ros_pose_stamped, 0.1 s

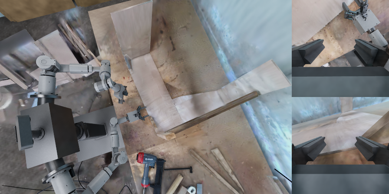R 582 7 40, 94 8 -34, 1 -98 -19, 72. L 428 156 255, 9 -4 -99, -49 -87 -1, 73. Camera 514 -156 1404, 7 22 -97, 95 -30 0
right_pose: {position: {x: 0.5820, y: 0.0066, z: 0.0401}, orientation: {x: -0.816, y: 0.051, z: -0.570, w: 0.084}}
right_gripper: {position: 0.0725}
left_pose: {position: {x: 0.4283, y: 0.1563, z: 0.2548}, orientation: {x: 0.966, y: -0.253, z: 0.051, w: 0.009}}
left_gripper: {position: 0.0729}

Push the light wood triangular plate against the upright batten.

right_pose: {position: {x: 0.5930, y: 0.0066, z: 0.0372}, orientation: {x: -0.815, y: 0.051, z: -0.570, w: 0.086}}
right_gripper: {position: 0.0739}
left_pose: {position: {x: 0.4262, y: 0.1516, z: 0.2534}, orientation: {x: 0.966, y: -0.255, z: 0.050, w: 0.010}}
left_gripper: {position: 0.0742}
